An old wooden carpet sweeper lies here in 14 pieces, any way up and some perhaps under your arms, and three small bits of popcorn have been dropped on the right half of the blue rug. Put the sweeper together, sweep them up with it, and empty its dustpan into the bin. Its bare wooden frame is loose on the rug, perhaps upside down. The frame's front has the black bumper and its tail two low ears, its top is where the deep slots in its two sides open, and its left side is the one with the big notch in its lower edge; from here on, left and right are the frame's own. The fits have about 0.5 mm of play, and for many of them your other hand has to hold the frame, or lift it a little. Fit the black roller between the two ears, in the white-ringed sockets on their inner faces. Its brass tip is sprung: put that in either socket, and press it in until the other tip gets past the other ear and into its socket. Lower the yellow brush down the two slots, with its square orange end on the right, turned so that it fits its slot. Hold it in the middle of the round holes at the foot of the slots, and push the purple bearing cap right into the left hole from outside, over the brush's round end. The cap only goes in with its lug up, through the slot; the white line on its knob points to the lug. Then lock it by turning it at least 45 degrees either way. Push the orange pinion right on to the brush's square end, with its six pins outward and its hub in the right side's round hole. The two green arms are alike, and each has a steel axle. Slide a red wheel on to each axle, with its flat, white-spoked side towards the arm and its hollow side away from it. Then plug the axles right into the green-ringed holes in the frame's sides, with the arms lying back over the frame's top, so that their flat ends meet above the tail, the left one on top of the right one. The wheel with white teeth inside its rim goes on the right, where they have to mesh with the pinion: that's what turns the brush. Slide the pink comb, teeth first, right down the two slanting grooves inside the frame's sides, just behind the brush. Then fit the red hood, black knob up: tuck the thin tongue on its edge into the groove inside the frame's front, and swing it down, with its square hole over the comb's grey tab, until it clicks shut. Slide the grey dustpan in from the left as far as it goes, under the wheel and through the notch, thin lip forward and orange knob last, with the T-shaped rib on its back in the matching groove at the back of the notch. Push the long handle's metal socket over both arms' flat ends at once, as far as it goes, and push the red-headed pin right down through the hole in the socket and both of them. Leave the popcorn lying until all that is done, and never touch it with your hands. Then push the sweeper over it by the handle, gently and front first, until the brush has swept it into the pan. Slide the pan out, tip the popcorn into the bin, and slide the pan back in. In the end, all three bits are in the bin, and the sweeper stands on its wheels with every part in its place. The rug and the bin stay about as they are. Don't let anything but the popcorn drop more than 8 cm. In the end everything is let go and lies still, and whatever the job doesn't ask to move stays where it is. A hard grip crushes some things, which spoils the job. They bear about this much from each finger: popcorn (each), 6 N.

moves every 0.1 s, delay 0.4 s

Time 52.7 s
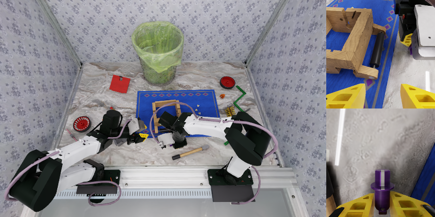C560 R513713321493600499474499597014 L478694330585547524526500404035

R502505501
R501504500
hold
hold
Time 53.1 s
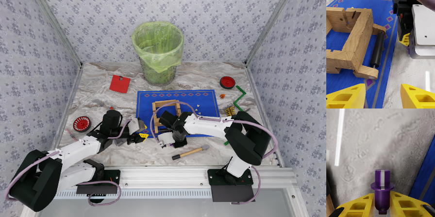C560 R513713322493600499475499597014 L478694330585547524526500404035

hold
hold
R500500500500500500522
R500500500500500500522
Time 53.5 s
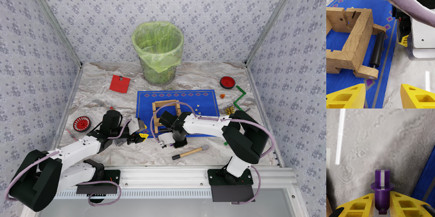C560 R513714322494600499474500597014 L478694330585547524526500404035

R500500500500500500518
hold
hold
hold
R500493500
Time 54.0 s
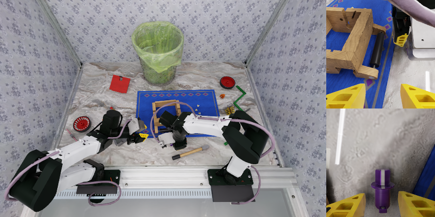C560 R513714322494600499474500597034 L478694330585547524526500404035

R500487500
R501473501
R502460501
R511454506501507502500 L512504493
R522454510502514503500 L524508487500501500500
R531466509501518502506 L534513482
R533476508500519501506 L536518480499499499500
R531485504499519501500 L534517485499495498500
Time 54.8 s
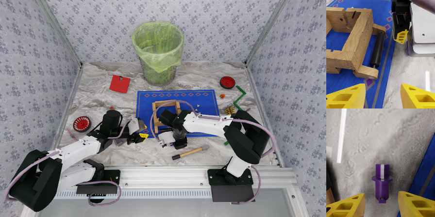C560 R514711322495600498475500597034 L478694330585547524527501404035

R533490502499519501500 L535513488501494497500
R533490503499520501500 L536510490502493496500
R530490504500519502500 L534508492503493495500
R532490506501522502506 L529510499503493495500
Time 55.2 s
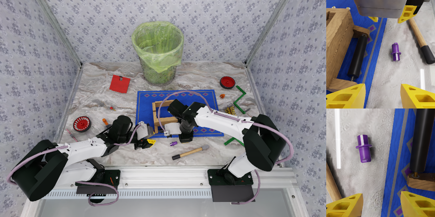C560 R521701328491600503490496599040 L488698322585549517520499402035

R536491507501524503506 L526510507503493494500
R540491510501526503506 L519502511504494493500
R540491512502527504500 L515491510505495492500
R538492511502527504505 L511483507505497492500
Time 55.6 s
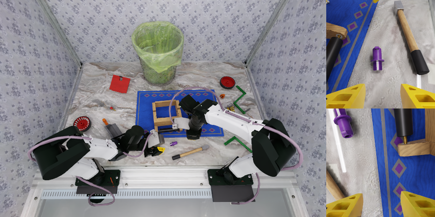C560 R531700332491599505510496599041 L499706316584552516520498402035

R537493511502527505500 L509485504504498494500
R535493513503527505505 L507489502503499495500
R534493514503526506500 L506491501503499496500
R533493515504526506505 L505492501502499497500
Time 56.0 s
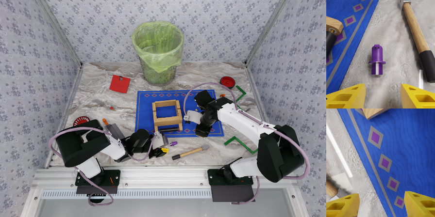C560 R545699337491599509536495593048 L502711317583551520524498403035

R532493517505526507500 L503496501
R531494518506526507500 L501498501
R530495520506526507500
R530496521506526507500
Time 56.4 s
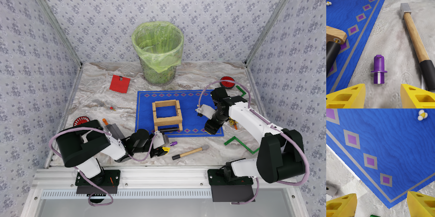C560 R560699341494599511561495579054 L504708318585548522525499403035

R531497523506526507500
R531497526506527507500
R532495530508527507500
R519491528508519505500
